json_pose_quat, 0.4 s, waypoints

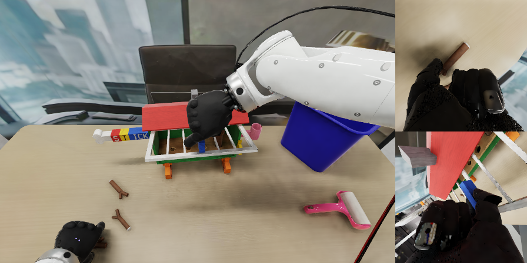R 479 -10 259, 19 0 -98, 6 -100 1, 10, tips -14 -142 199, -12 -155 192, -21 -125 110, -6 -125 109, 8 -117 98. L 290 295 22, -3 8 -100, 97 24 -1, 39, tips -21 119 207, -8 167 202, -19 123 108, -9 124 94, 8 116 92. Camera 166 -8 612, 69 1 -72, 1 -100 0
{"right": {"position": [0.479, -0.010, 0.259], "rotation": [0.004, 0.995, 0.030, 0.094], "gripper": 0.010, "thumb": [-0.014, -0.142, 0.199], "index": [-0.012, -0.155, 0.192], "middle": [-0.021, -0.125, 0.110], "ring": [-0.006, -0.125, 0.109], "little": [0.008, -0.117, 0.098]}, "left": {"position": [0.290, 0.295, 0.022], "rotation": [0.035, -0.616, -0.787, -0.024], "gripper": 0.039, "thumb": [-0.021, 0.119, 0.207], "index": [-0.008, 0.167, 0.202], "middle": [-0.019, 0.123, 0.108], "ring": [-0.009, 0.124, 0.094], "little": [0.008, 0.116, 0.092]}}

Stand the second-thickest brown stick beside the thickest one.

{"right": {"rotation": [0.004, 0.995, 0.030, 0.095], "gripper": 0.000, "thumb": [-0.015, -0.142, 0.199], "index": [-0.013, -0.155, 0.193]}, "left": {"position": [0.290, 0.295, 0.011], "rotation": [0.036, -0.618, -0.785, -0.024], "gripper": 0.019, "thumb": [-0.012, 0.127, 0.205], "index": [-0.003, 0.158, 0.197]}}
